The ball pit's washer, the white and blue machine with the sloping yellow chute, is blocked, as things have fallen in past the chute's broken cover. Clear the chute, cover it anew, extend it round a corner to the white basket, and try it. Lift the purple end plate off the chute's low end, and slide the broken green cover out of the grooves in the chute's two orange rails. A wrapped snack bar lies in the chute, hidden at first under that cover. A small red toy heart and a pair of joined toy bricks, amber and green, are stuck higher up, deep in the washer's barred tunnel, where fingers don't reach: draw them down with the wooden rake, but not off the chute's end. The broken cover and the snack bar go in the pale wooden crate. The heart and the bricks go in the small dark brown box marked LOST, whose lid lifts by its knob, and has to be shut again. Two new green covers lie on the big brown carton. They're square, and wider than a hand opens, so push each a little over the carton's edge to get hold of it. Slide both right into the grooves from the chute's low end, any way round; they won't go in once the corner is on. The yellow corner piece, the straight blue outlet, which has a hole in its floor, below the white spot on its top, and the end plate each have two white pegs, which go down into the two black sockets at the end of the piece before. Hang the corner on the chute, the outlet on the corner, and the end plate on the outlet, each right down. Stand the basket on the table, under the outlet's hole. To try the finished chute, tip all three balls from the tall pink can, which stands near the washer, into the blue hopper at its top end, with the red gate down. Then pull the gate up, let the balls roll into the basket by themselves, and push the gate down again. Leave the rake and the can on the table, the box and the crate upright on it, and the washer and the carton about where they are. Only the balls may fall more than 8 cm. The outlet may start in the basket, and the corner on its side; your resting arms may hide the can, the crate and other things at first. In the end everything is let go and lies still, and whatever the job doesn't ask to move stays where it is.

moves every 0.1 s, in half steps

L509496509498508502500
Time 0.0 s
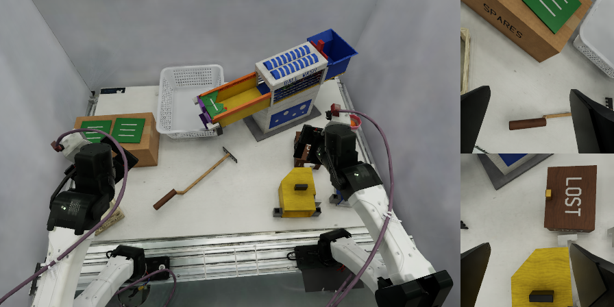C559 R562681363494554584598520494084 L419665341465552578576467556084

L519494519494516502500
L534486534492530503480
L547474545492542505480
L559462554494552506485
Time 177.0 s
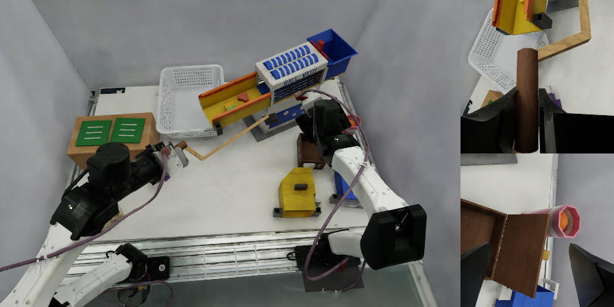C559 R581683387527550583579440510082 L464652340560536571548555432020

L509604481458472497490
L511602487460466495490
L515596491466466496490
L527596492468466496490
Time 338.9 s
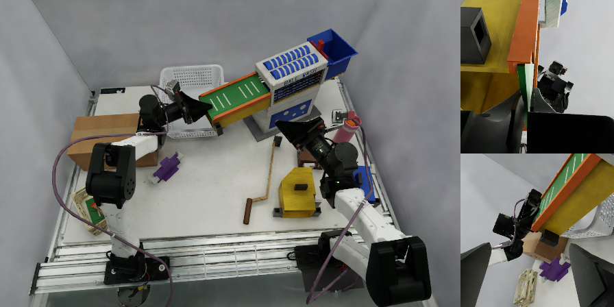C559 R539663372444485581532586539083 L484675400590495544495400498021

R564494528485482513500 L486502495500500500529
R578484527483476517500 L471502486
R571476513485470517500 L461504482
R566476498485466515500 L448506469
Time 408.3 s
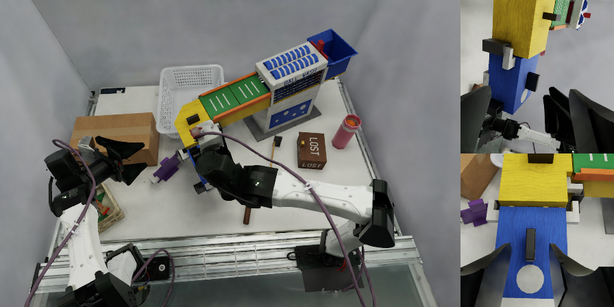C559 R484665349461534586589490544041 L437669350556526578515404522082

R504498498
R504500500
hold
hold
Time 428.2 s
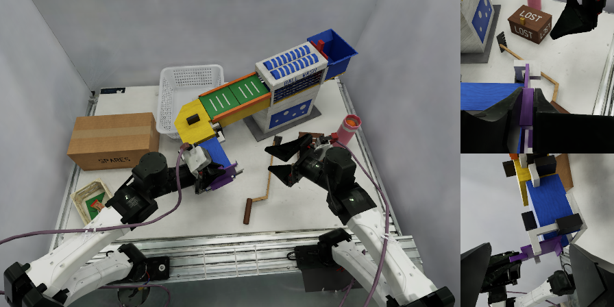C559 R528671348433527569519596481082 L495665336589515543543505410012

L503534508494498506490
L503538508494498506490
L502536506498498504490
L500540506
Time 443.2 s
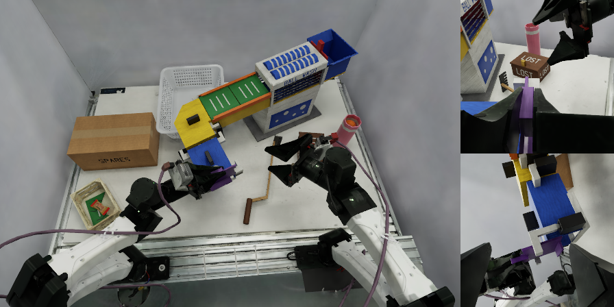C559 R528671348433527569519596481083 L495665335589479540542510410012

L504496494
L502494494
L502494494
L502496494
L502496494
L502496494
L502496494
L502496494
L502496494
L502496496
L502494496
L502496496
L502496496
L502496496
L502496496
L502496496
L502496496
L502496496
L502496496
L502496496
L500496496
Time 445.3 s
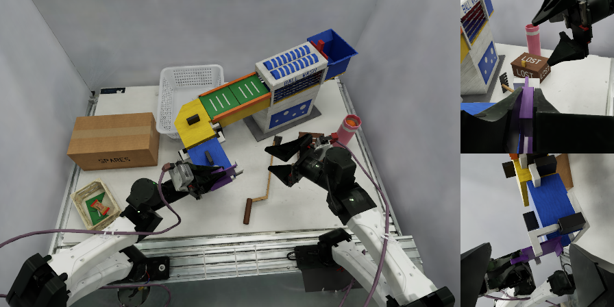C559 R528671348433527569519596481083 L495665335589478540542510410012

L500498498
hold
L502502498
L502504498
L502508500
L502514500
L502518502
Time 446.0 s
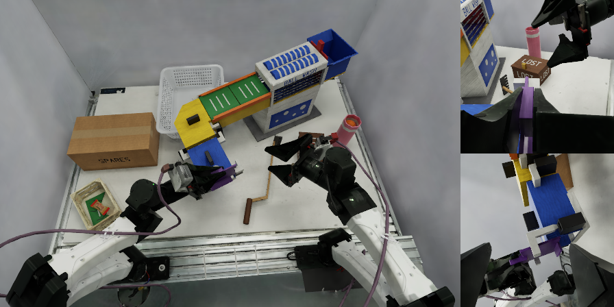C559 R528671348433527569519596481083 L495664335589477539542511410012

L504522502
L504526504
L504528504
L502530504
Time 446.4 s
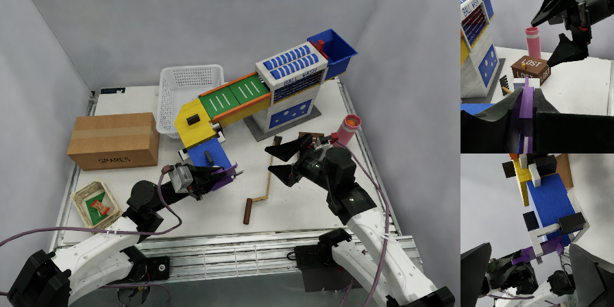C559 R528671348433527569519596481083 L495665335589476539542511410012

L502528504
L502528504
L502528506
L502530506
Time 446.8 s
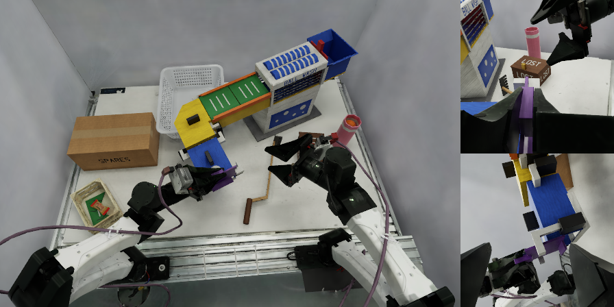C559 R528671348433527569519596481083 L495666335589475538542512410012

L502534506496502504490
L501534508494500506490
L503534508494500506490
L503534510492500507490
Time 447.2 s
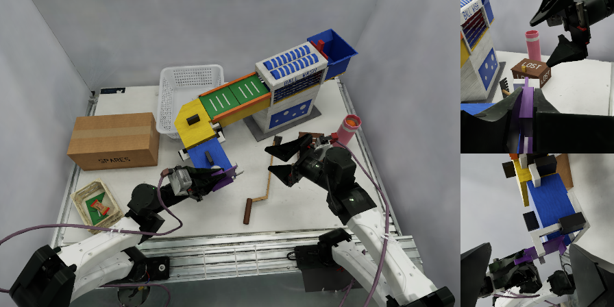C559 R528671348433527569519596481083 L495666334588473538542513410012

L503534510492500507490
L503534510489500509490
L503534510489500509490
L503534510489500509490
L503534510489500509490
L501534508489500509490
L499534508489500509490
L498536506489500509490
L496536506489500509490
L496536506489500509490
L496534506489500509490
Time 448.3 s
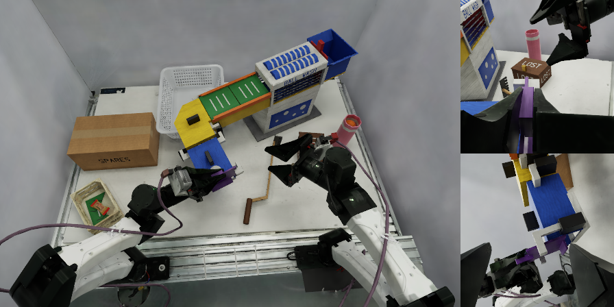C559 R528671348433527569519596481083 L495667334588473538542513410012

L498530506492500507490
L498530506492502507490
L498530506492502507490
L498530506492500507490
L498530506492500507490
L498530506492500507490
L498530506490500507490
L498530506490500507490
L498530506492500507490
L498530506492500507490
L498530506490500507490
L498530506490500507490
L498530506490500507490
L498530506490500507490
L498530506492500507490
L498530506492500507490
L498528506492500507490
L498528506492500507490
L498528506492500507490
L498528506492500507490
L498528506492500507490
L498528506492500507490
L498528506490500507490
L497532508490500507490
L497536508490500507490
L499540510490500507490
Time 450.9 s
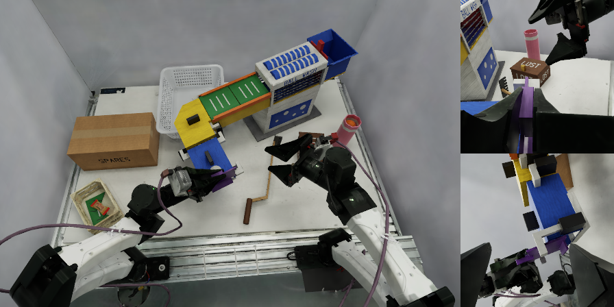C559 R528671348433527569519596481083 L495667334589473537541513410012

L499544510490500507490
L499546512490500507490
L499548512490500507490
L501552512489500509490
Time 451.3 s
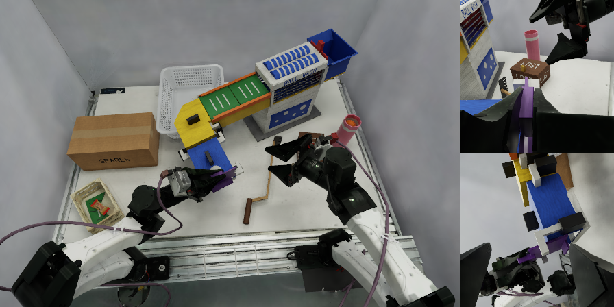C559 R528671348433527569519596481083 L495669335589472537542512410012

L501552510489500509490
L501546510492500507490
L499542508492500507490
L499538508492500507490
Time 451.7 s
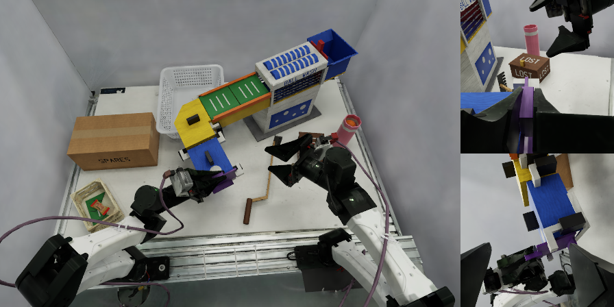C559 R528671348433527569519596481083 L495672335589474538542511410012

L500532506492500507490
L498528506494500506490
L498528506494500506490
L498528506492500505490
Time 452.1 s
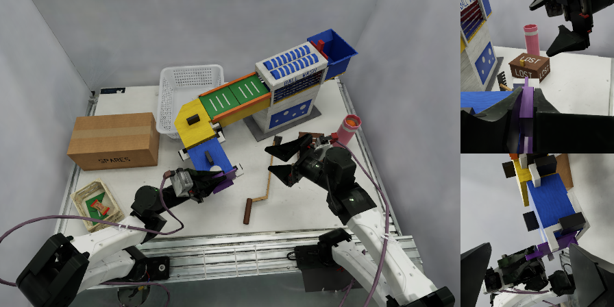C559 R528671348433527569519596481083 L495672335589473538542511410012

L500528506492500507490
L500528506492500507490
L500528506492500507490
L500528506492500507490
L500528506492500507490
L500528506492500507490
L500526506492500507490
L502530504492500507490
L504532502492500505490
L504536504492500507490
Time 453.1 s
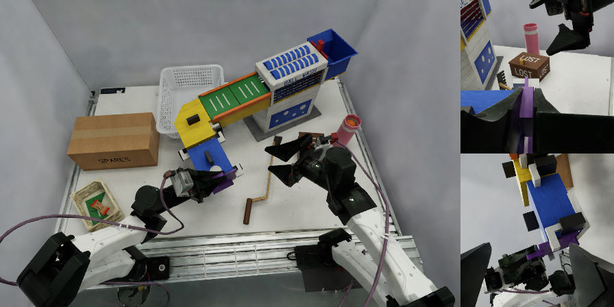C559 R528671348433527569519596481083 L496673336589474538541511410012

L504536502494500506490
L504528498
L504528498
L504526498
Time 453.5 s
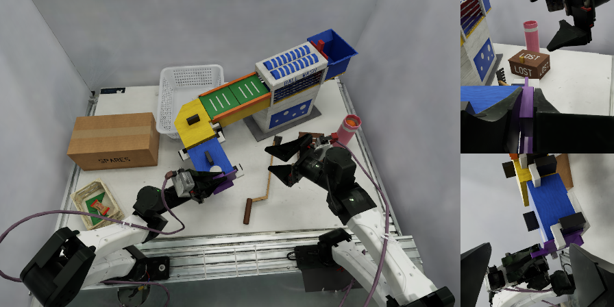C559 R528671348433527569519596481083 L496675336589474538542511410012

L504526498496500506490
L504528498494500506490
L504528498494500508490
L504528498494500508490
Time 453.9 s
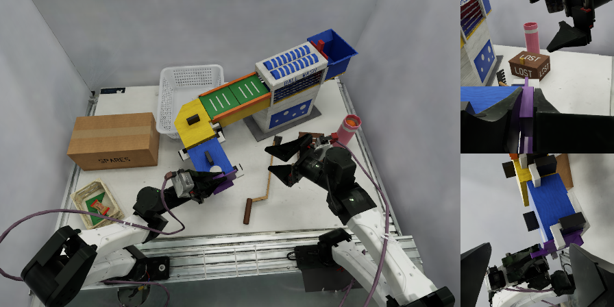C559 R528671348433527569519596481083 L496674336589473538542511410012

L504528500494500508490
L504528500494500508490
L504528500494500508490
L502518500496500506490
L500510502496500504490
L500502502498500502490
L498496502500500500490
L498496502500500500528
L498498502500500500528
L500498502500500500526
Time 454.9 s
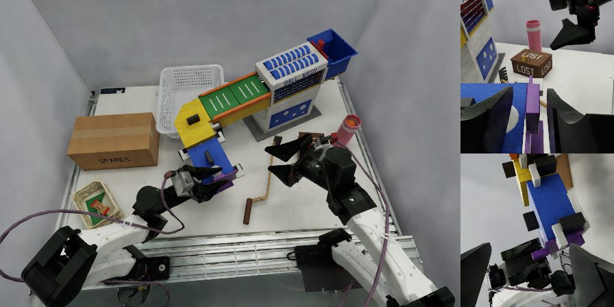C559 R528671348433527569519596481083 L495675337588474539543510410037

L504492494
L504492492
L504490492
L504490492
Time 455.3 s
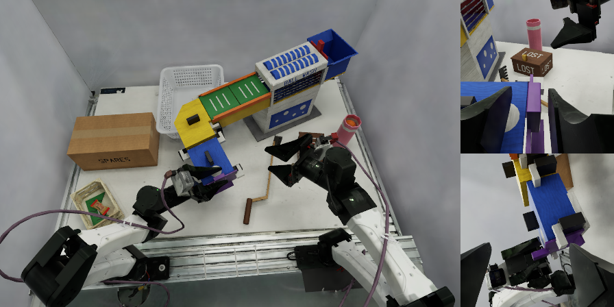C559 R528671348433527569519596481083 L495676337588475539543510410039

L501472492
L497452490
L483438483
L473422478506504496500
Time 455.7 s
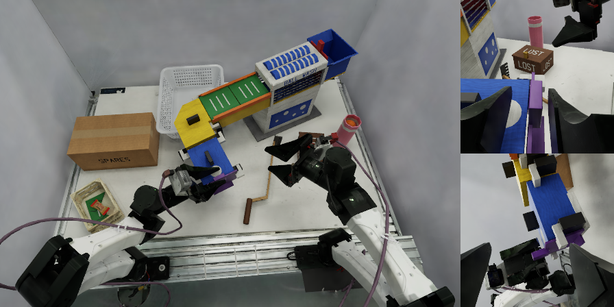C559 R528671348433527569519596481083 L492674336588476541544510411039

L477430481506504496500
L485448481502506496500
L495468484500508498500
L497474488498506498500
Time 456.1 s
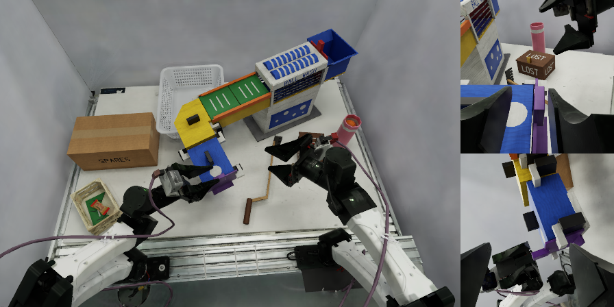C559 R528671348433527569519596481083 L489669335588476541544511411039

L499468488500506496500
L501464486502506494500
L505464488504506494500
L505464490504506494500
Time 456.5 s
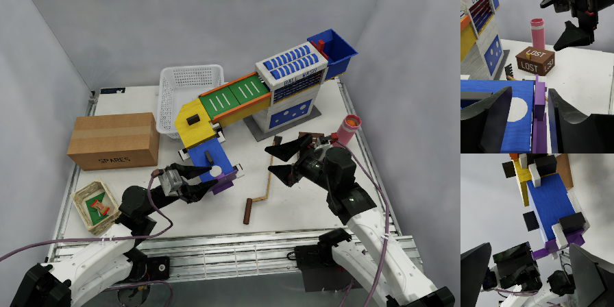C559 R528671348433527569519596481083 L488670335588477541544510411039

L505462490506506492500
L505460490506506492500
L505460490506506492500
L505460490506504492500
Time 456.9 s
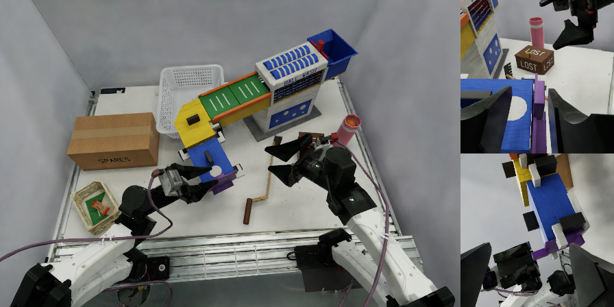C559 R528671348433527569519596481083 L488670335588478541544510411039

L504458492506504492500
L504458492506504492500
L505458490506506492500
L505458490508506493500
L505456490508506493500
L505456490508506493500
L507456490509504491500
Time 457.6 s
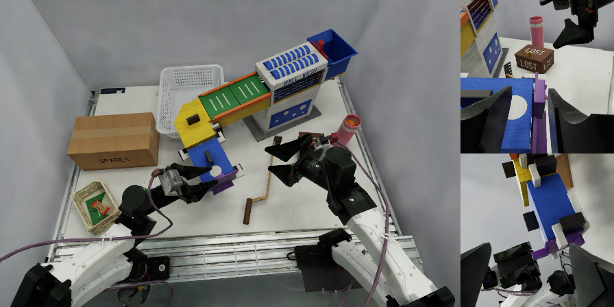C559 R528671348433527569519596481083 L488671335589478541544510411039

L507456490509504491500
L507456490507504490500
L507456490508506493500
L507456490508506493500
L507456488508506493500
L507456490509506491500
L507456490507504490500
L507456490508504493500
L507456490508504493500
L507456490508506493500
L507456490509506491500
L507456488509506491500
L489436491506504492500
L472416492504504492500
L461384522492498496460
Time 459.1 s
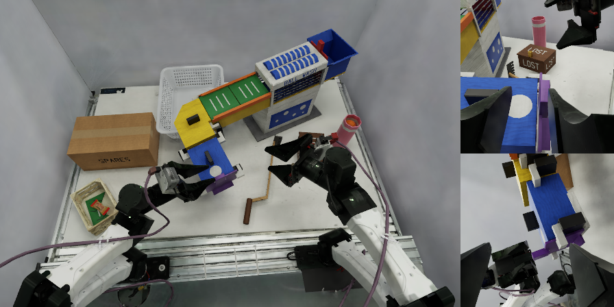C559 R528671348433527569519596481083 L485667336588478543546509411033

L463364546482496499460
L482388563470498502473
L498430570462498506500
L506466570458500505500
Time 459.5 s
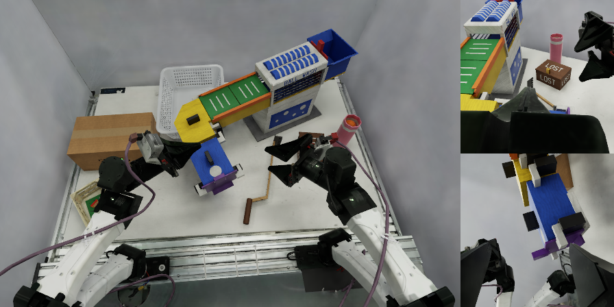C559 R528671348433527569519596481083 L480649347585482550551503414000

L509484549466500504500
L505476552470498502500
L503458552478496501500
L501446572478494501500
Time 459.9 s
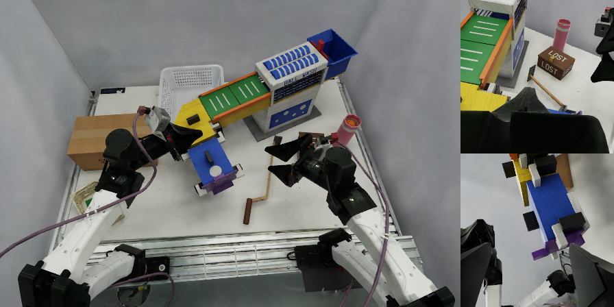C559 R528671348433527569519596481083 L480649358583494555554490417000

L502458556482496499500
L500468556480496499500
L498472560478494499500
L495462578476492498500
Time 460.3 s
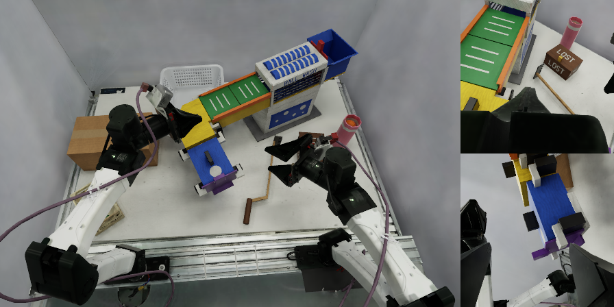C559 R528671348433527569519596481083 L479648370581503558558481421000

L496464562482492499500
L494474560480492499500
L492480562478490499500
L489476577478488499500
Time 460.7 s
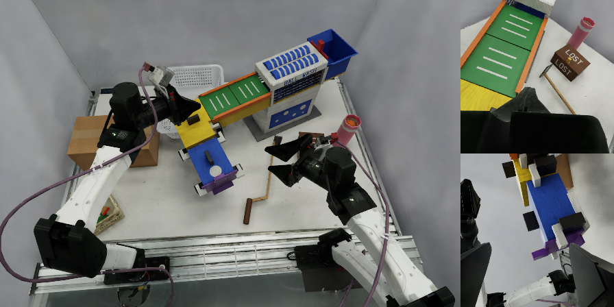C559 R528671348433527569519596481083 L478647381578511561562473426000

L490478563482490499500
L488490559480490499500
L486492561478490499500
L483490575478488499500
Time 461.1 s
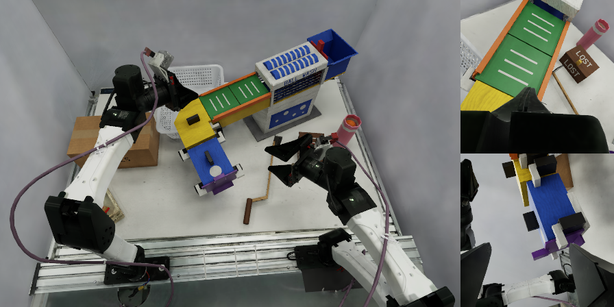C559 R528671348433527569519596481083 L475649390575519563565466432000

L486488559484490497500
L486504555480490499500
L487510553480490499500
L486504565480488499500
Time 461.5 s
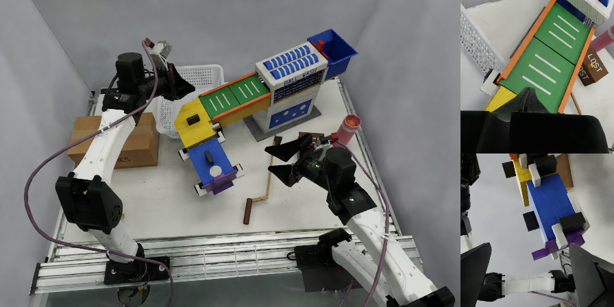C559 R528671348433527569519596481083 L471654403571528565570459442000

L489502553484490497500
L493508542486490497500
L500506528490494497500
L504496528494494498500
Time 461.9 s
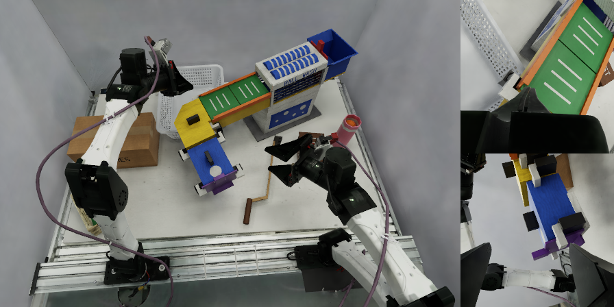C559 R528671348433527569519596481083 L469660410567536565573454450000

L506492528498496498500
L506488526498496496500
L507482518
L509478515504496496500
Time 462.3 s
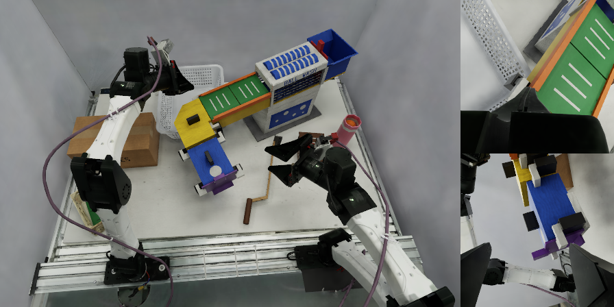C559 R528671348433527569519596481083 L469664413566539564574452453000

L513476511506498496500
L517476511508498497500
L521480511508500497500
L523482513506500496500
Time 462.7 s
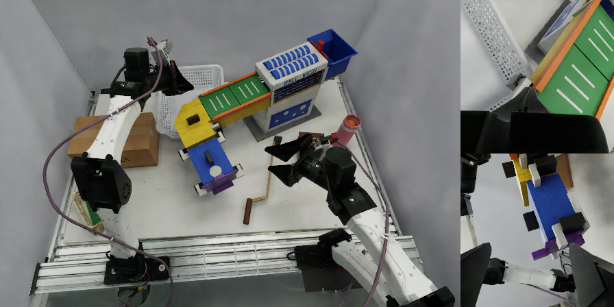C559 R528671348433527569519596481083 L468665413565540565575451455000

L523482511508502497500
L523478511508502497500
L524470508510502497500
L524466506510502497500
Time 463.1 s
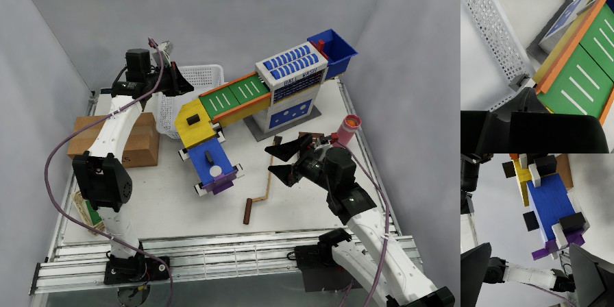C559 R528671348433527569519596481083 L468667414565541565575451456000

L524466506512502497500
L526466506512502497500
L526464506510502497500
L526466506510502495500
L526464506512504495500
L526464506512504495500
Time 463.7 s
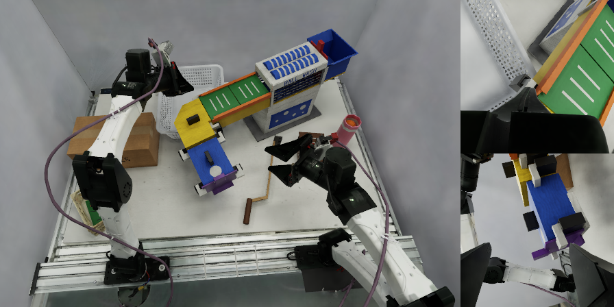C559 R528671348433527569519596481083 L468667414564541565575451456000

L526466506512504497500
L526464506512504497500
L526466504510504497500
L526464504510504495500
L526466504510504495500
L526464504510504495500
L526464504512504497500
L526466504512504497500
L526464506512504497500
L526466504510504495500
L526466504510504495500
L526466504510504495500
L526466504512504497500
L526466504512504497500
L522466505510504497500
L520468505510502497500
L520468505510502497500
L520470503510502497500
L520470503510502497500
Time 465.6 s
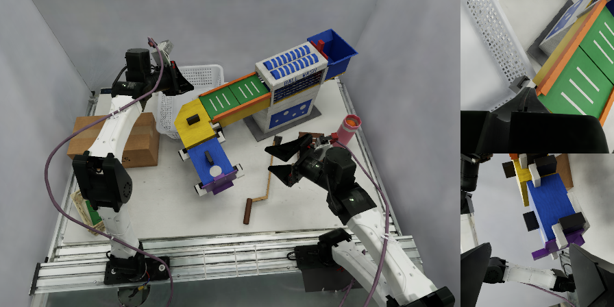C559 R528671348433527569519596481083 L468666415564540565575451456000

L520470503510504497500
L520470503510504497500
L520470503510504497500
L520472503510504497500
L520472503510504497500
L520472503508504497500
L520472501508504497500
L520472501508504497500
L522472501508504497500
L522472501508504497500
L522472501508504497500
L520472501508504499500
L520472501508504499500
L518474501508504499500
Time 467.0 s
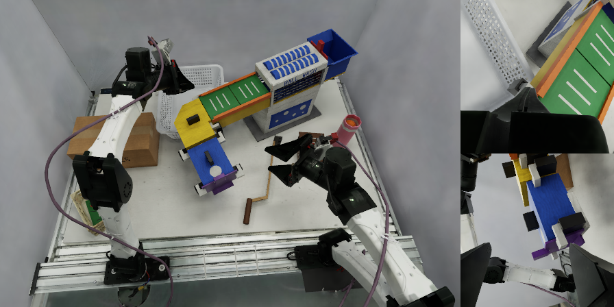C559 R528671348433527569519596481083 L469665415565539566575451455000

L516478501506502498500
L512482501506502498500
L512482501506502498500
L512482501506502498500
L512482501506502498500
L512482501506502498500
L512482501506502498500
L514482501506502498500
L512484501506502498500
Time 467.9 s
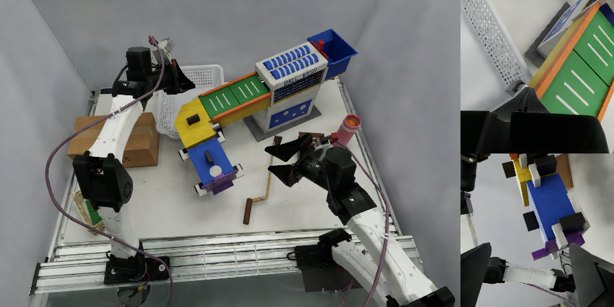C559 R528671348433527569519596481083 L470664415565538566575451454000

L508484503
L504486502
L504486502
L504488502
L504488502
L502488502
L502488502
L502488502
L502488502
L504488500
L504488500
L504488500
L502488502
L502488502
L502488502
L502488502
L502488502
L502490500
L502490500
L502490500
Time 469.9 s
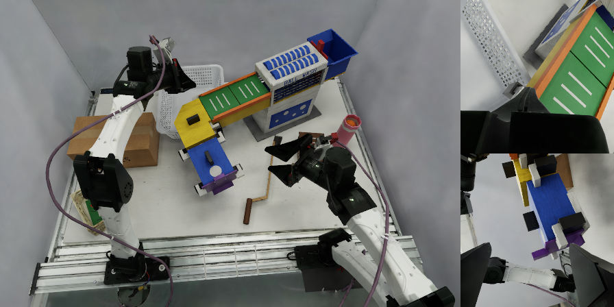C559 R528671348433527569519596481083 L471664415565537566574452454000

L502492500
L502492500
L502492500
L502492500
L502492500
L502492500
L502492500
L502492500
L502494500
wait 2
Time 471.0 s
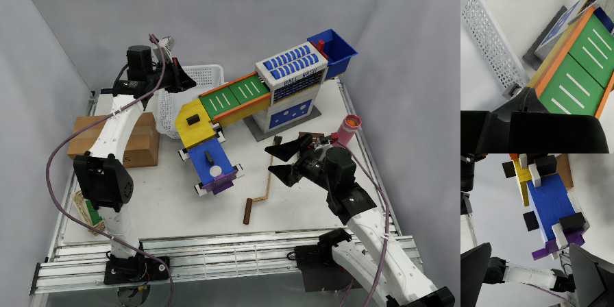C559 R528671348433527569519596481083 L471663415566536566574452453000

hold
L500508500
L500518500
L502528500
L500540498
L500540496
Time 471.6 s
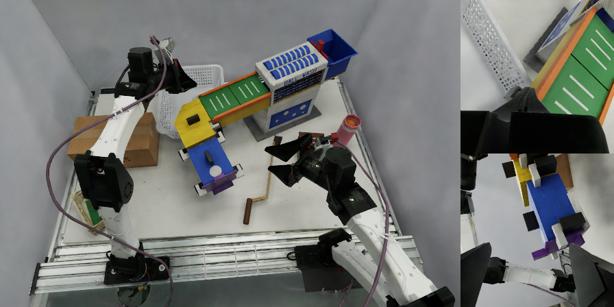C559 R528671348433527569519596481083 L471665416566536566574452452000

L500532494
L500524494
L500528494
L499524492
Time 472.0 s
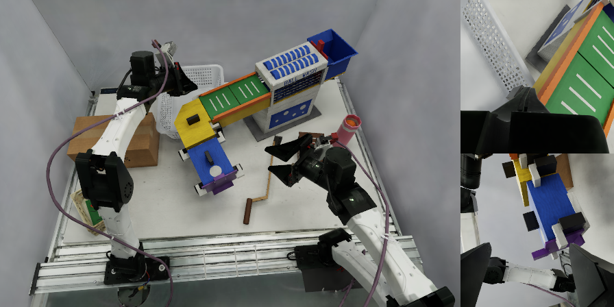C559 R528671348433527569519596481083 L471668417566536566574452452000

L499522492
L499522492
L499522490
L499518490
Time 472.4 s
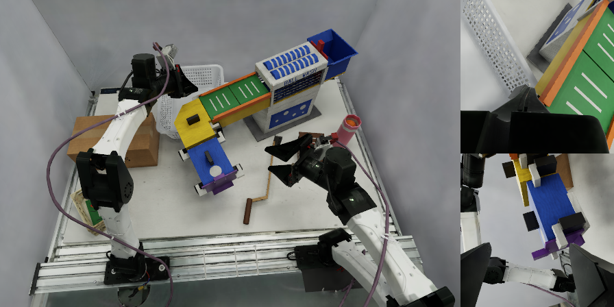C559 R528671348433527569519596481083 L471670417566536566574452453000

L499510490
L499506490
L499508490
L497508488
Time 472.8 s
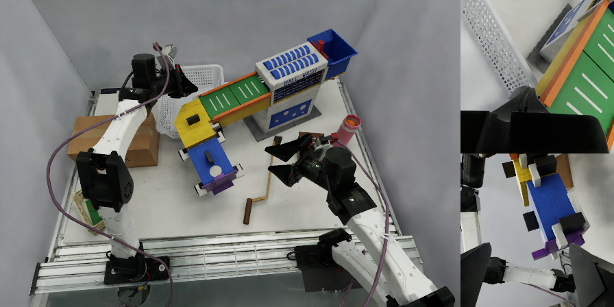C559 R528671348433527569519596481083 L471670417566535566574452452000

L497508488
L497508488
L497508488
L497508488
L497508488
L499506490
L499496492
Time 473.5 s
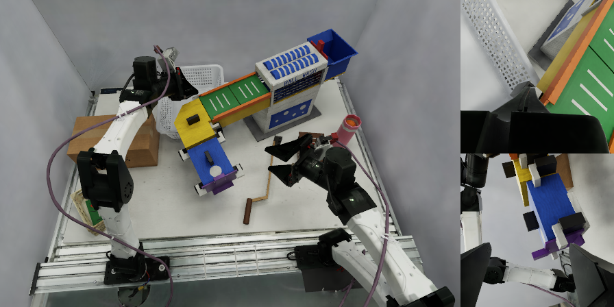C559 R528671348433527569519596481083 L471673416566537566574451453000

L498488494
L498486494
L498486494
L498486494
L498484494
L498486496
L498490498
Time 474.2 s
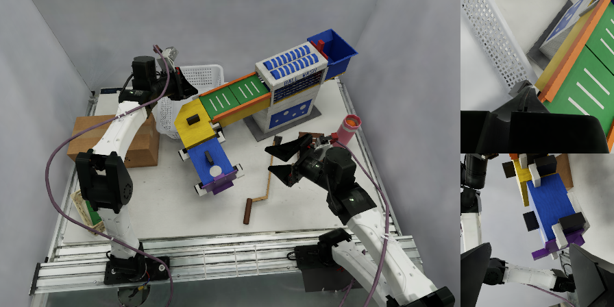C559 R528671348433527569519596481083 L471672416566537566574452453000

hold
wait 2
L502506500
L502514500
L502522500
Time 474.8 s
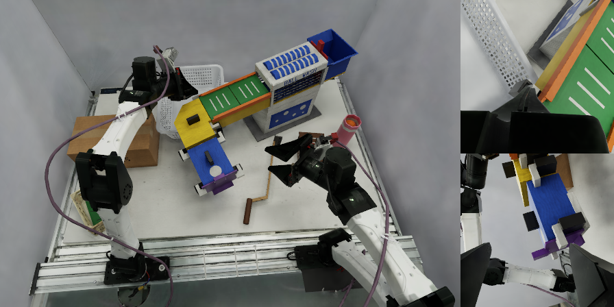C559 R528671348433527569519596481083 L471673415566537566574452453000

L500524500498500500500
L500522500496500502500
L498528496490498501500
L498538494486498503500
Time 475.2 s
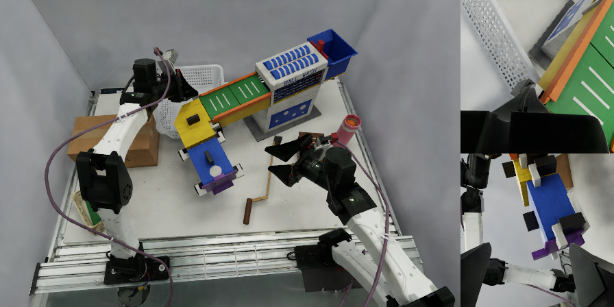C559 R528671348433527569519596481083 L471674416566536566574452453000

L497546492484498503500
L497548492484498505500
L497554490482498505500
L497558488480498505500
L497564488478498505500
L497566488478498505500
L497568486476498506500
